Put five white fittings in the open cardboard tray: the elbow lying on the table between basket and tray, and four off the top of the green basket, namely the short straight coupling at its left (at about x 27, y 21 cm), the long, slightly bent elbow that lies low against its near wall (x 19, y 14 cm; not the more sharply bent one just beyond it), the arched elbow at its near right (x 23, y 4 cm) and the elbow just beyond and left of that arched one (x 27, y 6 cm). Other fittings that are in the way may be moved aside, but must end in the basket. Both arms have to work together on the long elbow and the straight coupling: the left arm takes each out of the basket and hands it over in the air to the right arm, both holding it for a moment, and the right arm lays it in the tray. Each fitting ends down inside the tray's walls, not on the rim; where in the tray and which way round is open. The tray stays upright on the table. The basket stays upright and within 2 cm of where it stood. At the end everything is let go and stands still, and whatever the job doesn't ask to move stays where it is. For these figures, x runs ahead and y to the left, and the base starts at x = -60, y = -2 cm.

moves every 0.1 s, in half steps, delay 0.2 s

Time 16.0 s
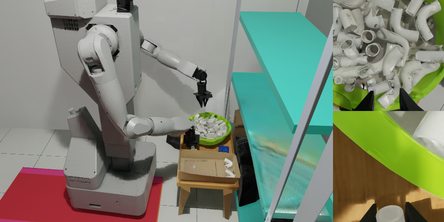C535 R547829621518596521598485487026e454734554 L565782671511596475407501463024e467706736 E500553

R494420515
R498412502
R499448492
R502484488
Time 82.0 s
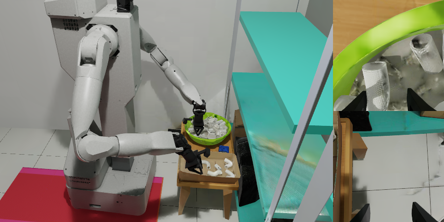C535 R548784523557582492487499401039e420713489 L554820643497599489501511599038e487712715 E500553

L506508497
L504506497
L506504497
L500500500500500500500
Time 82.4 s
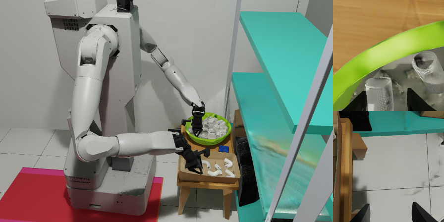C535 R548784523557582492487499401039e419713489 L553822644496599490501510599038e487712714 E500553

hold
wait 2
L500500500500500500462
L500500500500500500462
L499500496498500500477
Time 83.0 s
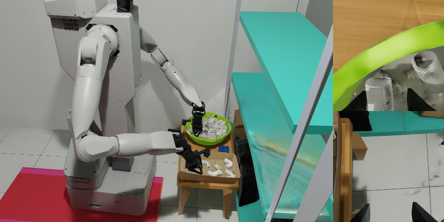C535 R548784523557582492487499401039e419713489 L553822644495599490501510599031e488712714 E500553

L499500496498500500483
L499500496498500500483
L501498496500500500483
L501496504
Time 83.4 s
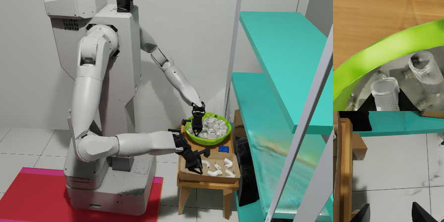C535 R548784523557582492487499401039e419713489 L553822644495599490501510600019e488712714 E500553

L502494514
L501492520
L501492524
L503476524e508474529
L503460518e511468535
L510440513
L520430511
